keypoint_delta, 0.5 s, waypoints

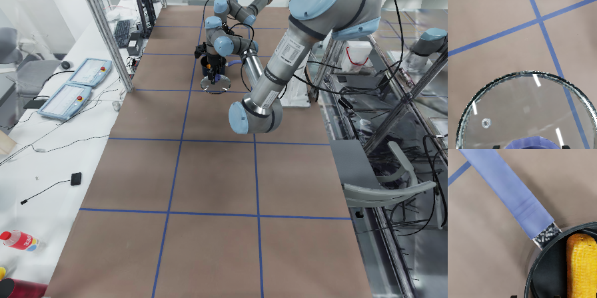R -21 899 1403, 0 100 -1, -69 -1 -72, 40. L -48 830 1057, 0 100 0, 38 0 93, 63. Camera 1000, 0 82 57, 100 0 0

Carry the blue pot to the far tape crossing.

R503537503498500497504501504 L501500501482500460513499535
